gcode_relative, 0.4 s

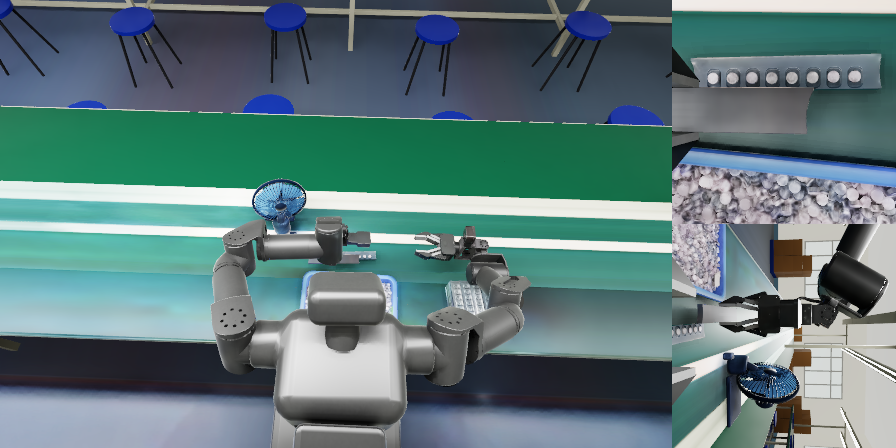R 418 -260 145, 5 100 0, 100 -5 0, 52. L 388 37 73, 0 -1 -100, -100 -5 1, 33. Camera -159 9 1306, 49 2 -87, 4 -100 1

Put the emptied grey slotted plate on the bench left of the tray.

T1 G91 G1 X0.0 Y0.0 Z0.0 A0.0 B0.0 C0.0 S52.0
T2 G91 G1 X-6.2 Y10.9 Z1.4 A0.0 B0.0 C0.0 S0.0
